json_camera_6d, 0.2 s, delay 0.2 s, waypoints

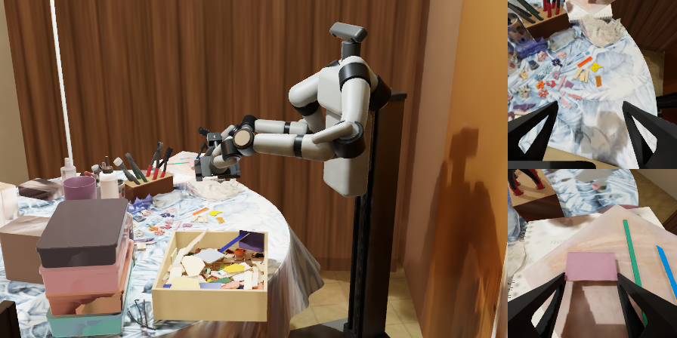R -220 -34 2386, -76 64 3, -26 -34 90, 68. L -120 25 1818, -15 40 90, 98 -8 20, 89. Camera 856, 0 -94 -34
{"right": {"position": [-0.220, -0.034, 2.386], "rotation": [-0.592, -0.685, -0.425, -0.255, -0.340, 0.905], "gripper": 0.068}, "left": {"position": [-0.120, 0.025, 1.818], "rotation": [-0.151, -0.912, 0.382, 0.977, -0.080, 0.196], "gripper": 0.089}}

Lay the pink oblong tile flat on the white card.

{"right": {"position": [-0.219, -0.018, 2.394], "rotation": [-0.590, -0.684, -0.429, -0.254, -0.347, 0.903], "gripper": 0.090}, "left": {"position": [-0.121, 0.025, 1.818], "rotation": [-0.153, -0.914, 0.375, 0.976, -0.078, 0.206], "gripper": 0.090}}
